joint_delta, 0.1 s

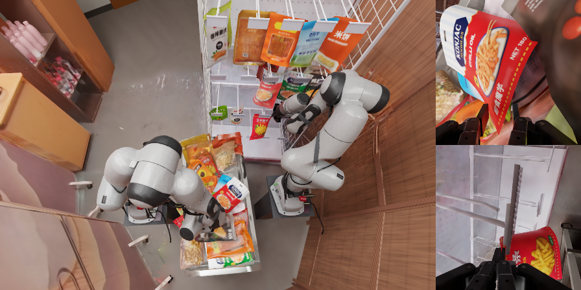R joints -31 28 13 -143 -60 191 128, 495 -408 119, 32 16 -93, -95 -1 -32, 2. L joints -99 30 -11 -147 97 138 -83, -41 28 52, 51 -31 -80, -68 42 -60, 35. Camera -244 9 1275, 42 -3 -91, -5 -100 1

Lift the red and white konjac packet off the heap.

R484503518505499492498499 L497498500498500500500499
